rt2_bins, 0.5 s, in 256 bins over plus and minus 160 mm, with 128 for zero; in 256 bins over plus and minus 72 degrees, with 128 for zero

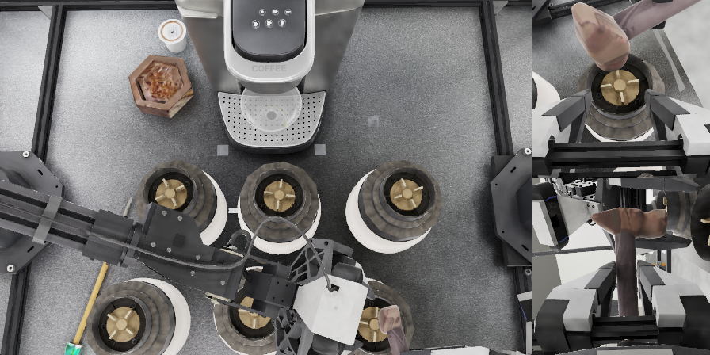R -212 -148 235, 28 96 -7, -5 -6 -100, 19. L -171 -109 168, -22 -76 -61, -96 29 -2, 54. Camera -163 -2 805, 27 2 -96, 0 -100 -2

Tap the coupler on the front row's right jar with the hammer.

0 128 128 128 128 128 128 255 128 128 128 128 128 128 62
